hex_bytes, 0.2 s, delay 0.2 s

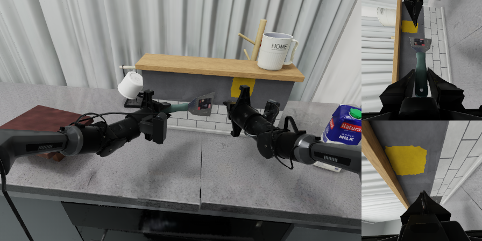R 159 322 557, -30 7 95, 0 100 -7, 0. L -39 333 527, 62 13 78, -5 99 -13, 27. Camera 503, 1 58 82, 100 -2 0

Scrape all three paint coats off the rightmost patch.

7FC8017E4800800800FFF7F28017E380B7F47F7D6F
